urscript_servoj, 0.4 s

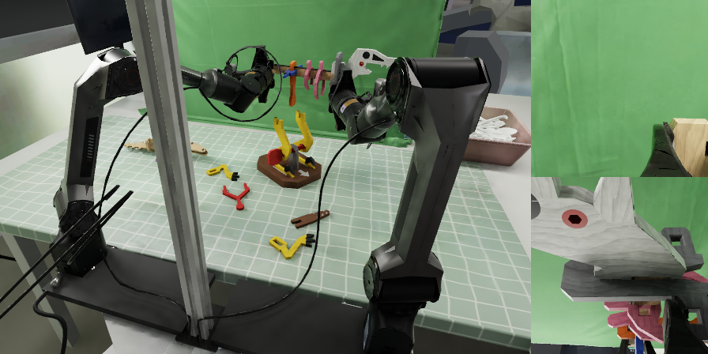R joints 18 93 -47 -6 -44 92, 450 -128 262, 91 41 3, 4 -2 -100, 22. L joints -38 112 -83 -62 -47 -41, 524 66 283, 100 5 2, -2 3 100, 24. Camera -390 -207 531, 81 25 -54, 29 -96 0
servoj([0.3107, 1.6272, -0.8273, -0.1050, -0.7729, 1.6054]) # right
rq_move(199) # right
servoj([-0.6706, 1.9556, -1.4472, -1.0786, -0.8184, -0.7220]) # left
rq_move(195) # left

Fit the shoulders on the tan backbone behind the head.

servoj([0.3128, 1.6455, -0.8139, -0.0965, -0.8106, 1.6044]) # right
rq_move(255) # right
servoj([-0.6752, 1.9569, -1.4453, -1.0756, -0.8214, -0.7304]) # left
rq_move(255) # left
